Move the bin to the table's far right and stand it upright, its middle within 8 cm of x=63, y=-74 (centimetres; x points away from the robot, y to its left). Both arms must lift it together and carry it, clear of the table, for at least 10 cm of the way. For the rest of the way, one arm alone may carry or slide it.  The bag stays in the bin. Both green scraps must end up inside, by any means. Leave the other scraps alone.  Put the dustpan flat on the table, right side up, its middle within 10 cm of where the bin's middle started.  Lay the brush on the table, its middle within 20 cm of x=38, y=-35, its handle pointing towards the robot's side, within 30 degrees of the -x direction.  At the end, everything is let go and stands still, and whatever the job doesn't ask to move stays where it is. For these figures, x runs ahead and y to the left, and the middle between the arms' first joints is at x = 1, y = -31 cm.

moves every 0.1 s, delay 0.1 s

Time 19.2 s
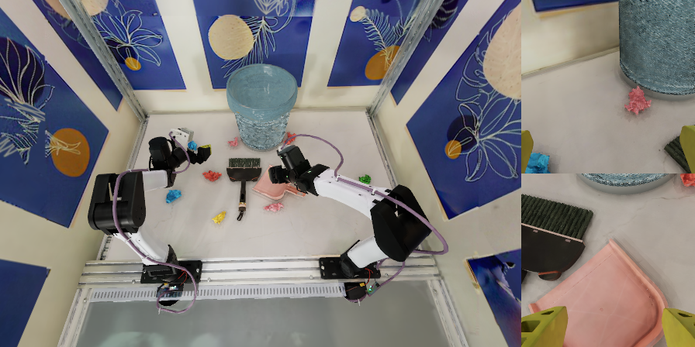C560 R518689362470576558593512534061 L438679392550527582586496449097

R509462530520479515507 L527493516505517497500
R506460531521478515507 L529491516506518497500
R505460531522478515500 L528488516507517497500
R506466533521478514508 L527489516507518497500
R506473533520477513508 L527490516507518497500
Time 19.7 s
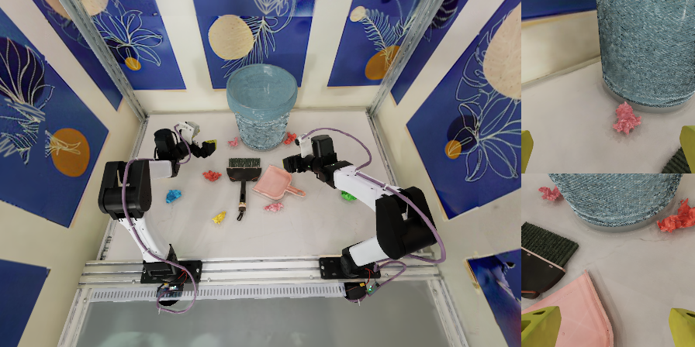C560 R530684374451563561585519549071 L444680399563523574577494437097

R506474533519478512500 L526491516506517497500
R506465537522478512508 L526492516506518497500
R506456541525478513508 L525492516506518496500
R507456541525478512505 L523494516505517496500
R508460540524478512508 L522496515504518496500
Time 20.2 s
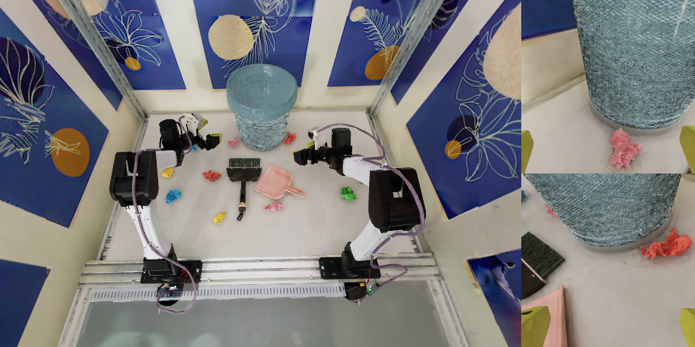C560 R539686387435550556573523564084 L451677408574516565566496425097

R508463538524477512507 L522496516503518496500
R506465533523479511500 L521497515503518496500
R503467534522479511500 L520500515501518496500
R499466536523478511500 L520503516499519495500
R496468533521480510500 L517505514497517496500
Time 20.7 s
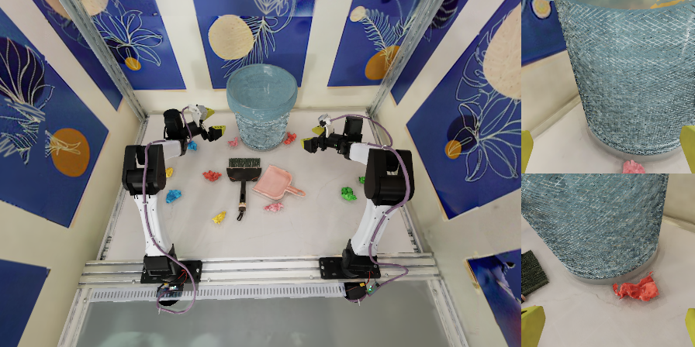C560 R545683403420532550558520579091 L456674418584508553553502415097

R491470531520480509505 L518505511496517496500
R486471531519480509505 L520504509496517496500
R484472532519481509500 L520503509496517496500
R478470524516483509500 L521502500494513497500
R475469514513485508500 L521501491493510498500
